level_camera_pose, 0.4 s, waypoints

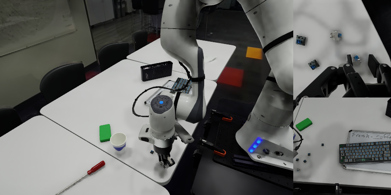R 60 665 405, 7 100 2, 45 -1 -89, 34. Camera 689, -1 60 80, 100 2 0
R515666351507600502545499411034

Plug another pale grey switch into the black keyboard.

R515667352508600504546500411034
